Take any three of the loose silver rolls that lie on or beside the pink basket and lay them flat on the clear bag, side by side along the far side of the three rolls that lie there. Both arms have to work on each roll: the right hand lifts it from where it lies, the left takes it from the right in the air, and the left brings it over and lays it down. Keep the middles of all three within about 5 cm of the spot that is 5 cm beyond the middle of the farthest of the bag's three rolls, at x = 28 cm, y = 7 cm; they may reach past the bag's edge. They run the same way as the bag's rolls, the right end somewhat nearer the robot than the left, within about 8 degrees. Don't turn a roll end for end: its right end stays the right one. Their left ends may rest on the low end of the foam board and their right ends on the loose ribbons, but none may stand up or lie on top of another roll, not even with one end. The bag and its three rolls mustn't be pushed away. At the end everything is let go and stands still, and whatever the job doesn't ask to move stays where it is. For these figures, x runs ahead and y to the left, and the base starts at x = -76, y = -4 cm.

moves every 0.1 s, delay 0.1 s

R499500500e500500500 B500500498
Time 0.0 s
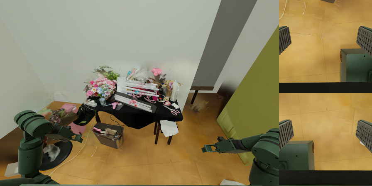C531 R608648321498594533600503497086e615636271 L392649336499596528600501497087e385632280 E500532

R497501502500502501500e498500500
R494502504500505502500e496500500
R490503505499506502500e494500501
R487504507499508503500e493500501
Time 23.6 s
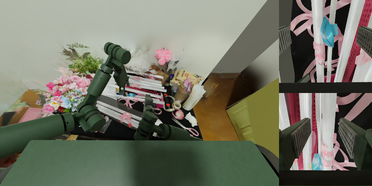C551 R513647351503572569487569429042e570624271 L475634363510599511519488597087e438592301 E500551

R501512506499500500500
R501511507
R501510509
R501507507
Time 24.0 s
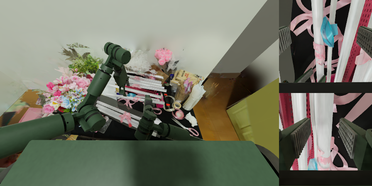C551 R513652354503573569487568428042e572624271 L475634363510599511519488597087e438592301 E500551

R501506505
R501506506e505499507
R501503504500500500460e505499506
R501500501500500500460
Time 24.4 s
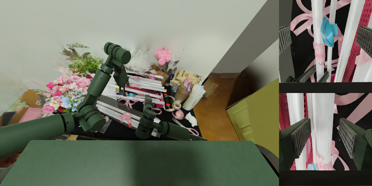C551 R513654356503573569487568428031e573624273 L475634363510599511519488597087e438592301 E500551

R500500500500500500470
R500500500500500500482
R500500500500500500482
R500501500500500500482
R500494500
R500488500
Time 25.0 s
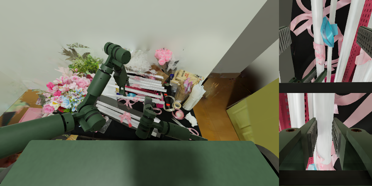C551 R513653356503573568487568428020e573624273 L475634363510599511519488597087e438592301 E500551

R499476500500500501490
R499466500500500502490
R499464502
R499464502501500502490
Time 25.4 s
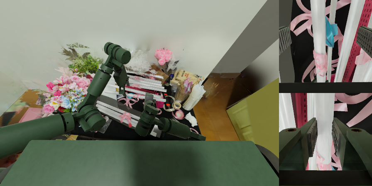C551 R514640356502573568486568428020e570620276 L475634363510599511519488597087e438592301 E500551

R499479501
R499494501e501495507
Re502497506
hold
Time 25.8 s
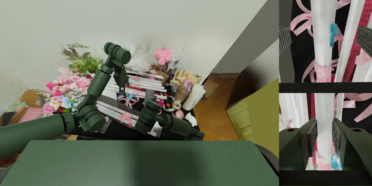C551 R513635356501573569485568428020e568618279 L475634363510599511519488597087e438592301 E500551

hold
hold
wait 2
L500500500500500500460
L500500500500500500460
